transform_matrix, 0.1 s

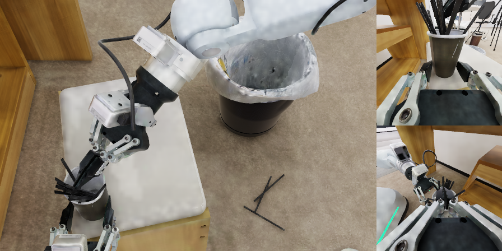R 431 100 540, -8 88 -46, 100 9 0, 3. L 434 95 455, 75 -62 -23, -64 -77 0, 56. Camera 130 149 1138, 39 -33 -86, -64 -77 0
right matrix: -0.040 0.996 -0.078 0.431 0.463 0.088 0.882 0.100 0.885 -0.001 -0.465 0.540; gripper: 0.003
left matrix: 0.175 -0.641 0.747 0.434 -0.146 -0.767 -0.625 0.095 0.974 0.001 -0.228 0.455; gripper: 0.056

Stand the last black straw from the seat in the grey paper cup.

right matrix: -0.042 0.996 -0.079 0.431 0.465 0.089 0.881 0.100 0.885 0.000 -0.466 0.540; gripper: 0.000
left matrix: 0.176 -0.641 0.747 0.434 -0.145 -0.767 -0.625 0.095 0.974 0.001 -0.228 0.455; gripper: 0.051
